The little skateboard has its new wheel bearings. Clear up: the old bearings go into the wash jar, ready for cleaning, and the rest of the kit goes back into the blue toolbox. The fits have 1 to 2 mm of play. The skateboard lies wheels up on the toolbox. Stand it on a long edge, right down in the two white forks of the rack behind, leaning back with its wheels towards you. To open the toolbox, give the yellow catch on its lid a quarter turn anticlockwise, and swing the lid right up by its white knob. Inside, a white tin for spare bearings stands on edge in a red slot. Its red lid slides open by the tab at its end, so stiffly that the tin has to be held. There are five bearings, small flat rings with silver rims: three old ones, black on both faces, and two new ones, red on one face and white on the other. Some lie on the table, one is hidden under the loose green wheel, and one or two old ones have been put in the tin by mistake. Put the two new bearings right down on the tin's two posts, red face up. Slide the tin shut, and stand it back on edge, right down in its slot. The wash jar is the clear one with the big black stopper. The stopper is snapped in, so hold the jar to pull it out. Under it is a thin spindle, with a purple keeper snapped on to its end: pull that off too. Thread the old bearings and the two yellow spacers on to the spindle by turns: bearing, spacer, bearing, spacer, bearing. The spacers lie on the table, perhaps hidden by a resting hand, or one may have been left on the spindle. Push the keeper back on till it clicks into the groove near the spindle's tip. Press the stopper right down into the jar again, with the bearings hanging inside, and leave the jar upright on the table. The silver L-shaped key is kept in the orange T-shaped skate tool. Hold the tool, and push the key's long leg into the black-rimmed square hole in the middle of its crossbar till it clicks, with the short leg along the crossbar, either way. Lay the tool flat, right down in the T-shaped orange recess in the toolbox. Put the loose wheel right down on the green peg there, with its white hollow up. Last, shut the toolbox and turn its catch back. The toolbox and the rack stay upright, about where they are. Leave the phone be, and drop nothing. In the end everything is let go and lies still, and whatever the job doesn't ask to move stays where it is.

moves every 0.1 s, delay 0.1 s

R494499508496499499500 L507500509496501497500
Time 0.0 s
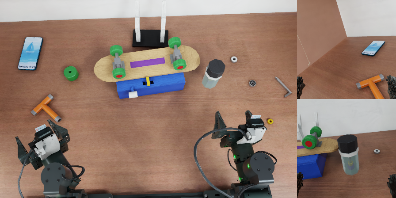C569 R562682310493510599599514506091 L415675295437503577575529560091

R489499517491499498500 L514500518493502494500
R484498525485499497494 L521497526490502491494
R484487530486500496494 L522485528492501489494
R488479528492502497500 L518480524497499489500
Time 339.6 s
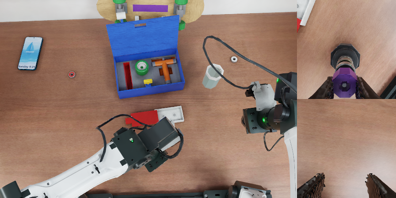C569 R575682303497596527599499513045 L505695283523596516556500417023

L499505498
L499504499
L500503499
L500502499
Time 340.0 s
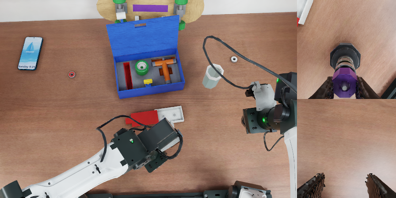C569 R575682303497596527599499513045 L504696283522596515556500417023

L500502499
L500502499
L500502499
L500502499
L500502499
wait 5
L504494503501500499490
L509488507503500497490
L509483507503500497490
L508479506503500497490
L508479506503500497490
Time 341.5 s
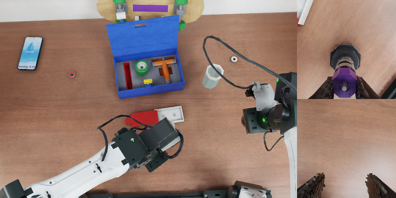C569 R575682303497596527599499513045 L504696283521597515556500417023

L509481507503500496490
L509483507503500496490
L508484506503500496490
L509484506503500496490
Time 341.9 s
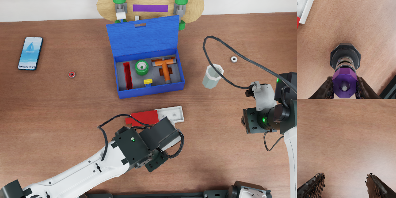C569 R575682303497596527599499513045 L504695283521597514556500417023

L509484507504500496490
L507487506503500496490
L503493503502500498490
L502495502
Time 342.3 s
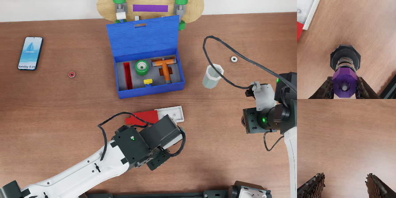C569 R575682303497596527599499513045 L506692284524596516556500417023

L502496501
L501497501
L500498501
hold
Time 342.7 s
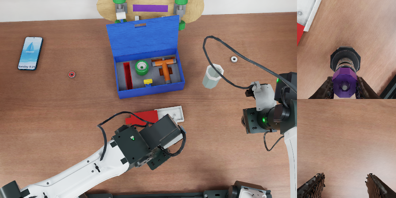C569 R575682303497596527599499513045 L506692284524596517556500417023

hold
hold
hold
hold
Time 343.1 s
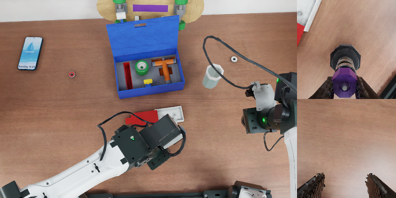C569 R575682303497596527599499513045 L506691284524596517556500417023

hold
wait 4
R498495500503502503500 L500494503498498496490
R496489501506505505500 L500488506496497492490
R492487502511510509500 L500483511493496486490
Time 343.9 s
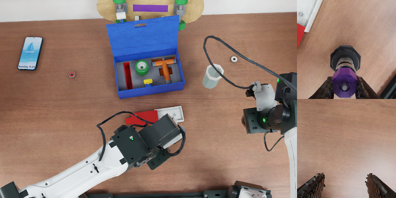C569 R575681302497596529599500511045 L506690285527595517557499418023

R489488503514513513500 L501482512490496482490
R486492501515514517506 L503485511488497479490
R484500497512514520506 L506487509487498477490
R482503497510513521506 L507486507486499476490
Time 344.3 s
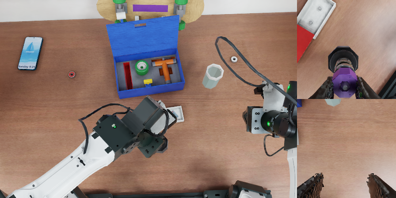C569 R574674305493587550600509499050 L505684293543589514563481425023

R481502498510512523500 L506485505485499476490
R481502498510511524500 L506484504485500476490
R481501498510510525500 L507483505486500475490
R480501498510508526505 L508481506486500475490
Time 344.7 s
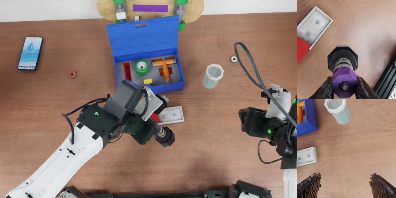C569 R570671305485574565596528490053 L505679298561579509562460432023

R480501499510507527505 L508482506485499475490
R479501499509505527506 L508483506483499474490
R478501498508503528500 L508482507482499474490
R478500498508501529505 L507483506481499474490
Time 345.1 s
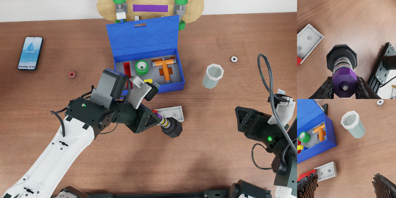C569 R566667306476557579587549491061 L505672304577563507553441439023

R478500498508500530500 L506482506481498474490
R477500498507497531505 L505482506481498473490
R476499497506495531500 L504485503478499474490
R476500497504493531505 L502492500475499475490
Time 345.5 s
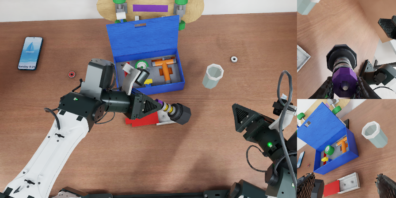C569 R562663307465536587573568500067 L506662312591541509539427445023

R476500496504491531500 L501495500473500475490
R476503496502489531506 L499496500471500475490
R476506495500487531505 L498498499469501476490
R475508494497484531506 L498503498465502478490
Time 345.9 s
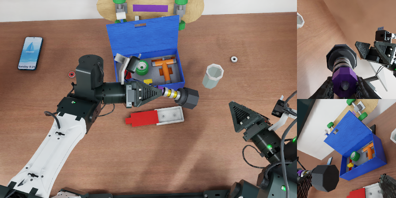C569 R556658308452513587555581519075 L506653318598514512518417446023

R475509494495481530500 L497508499462502480490
R474508495491478528507 L497515501460502485490
R474510496486475527505 L497520503461502489490
R473510497482473524508 L497523503468502494490
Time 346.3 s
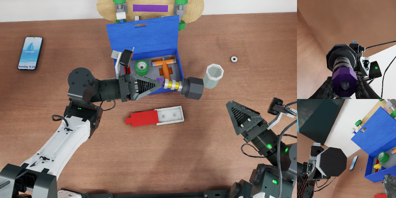C569 R550653307435493575534586539083 L506647319599493510498409459023

R474511497479473521505 L497524502474501498490
R474512500479477516505 L497524501481501501490
R476513502479483512500 L498522500487500501490
R479507503485488507500 L498521500490500501490
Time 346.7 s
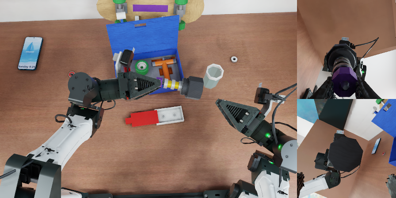C569 R543654308419491558511594531090 L506648319599492509495404473023

R486500502494493503500 L498521500491500501490
R490498504498497502500 L498517501493500501490
R491500506 L499509500497500501490
R491499508 L499503500
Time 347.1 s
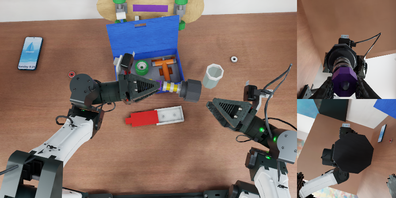C569 R539654308416492553507596527090 L506653319599493510496402480023

R492499509
R492499509
R493499510
R495499509
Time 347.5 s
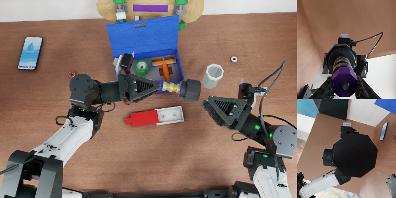C569 R536654309415491552506597525090 L505653320599494511496402481023

R497499507
R498500505
R499500504
R499500504
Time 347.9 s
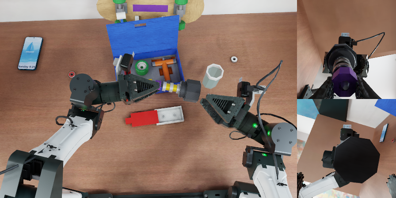C569 R536654310416491553506596526090 L505653320599494511496402480023

R498500503
R499501503
R499501502
hold
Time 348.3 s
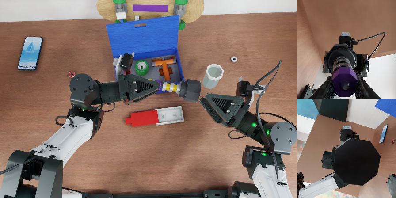C569 R535654311416491554507596526090 L505653320599494511496402480023

hold
hold
hold
R499503501497500503500
R499505503495501506500
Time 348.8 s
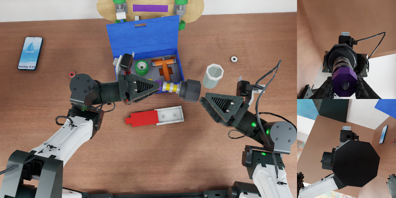C569 R535653311416491554507596527090 L505653320599494510496402480023

R499507503493501507500
R500513503489502509500
R499517502487502511500
R500517501488502509500
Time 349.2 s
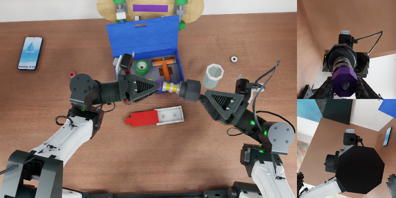C569 R534653312418486555501597526090 L505653320599494510496402480023

R501515501489501507500
R501511499492501504500
R500511498494500503500
R500511497495500502500
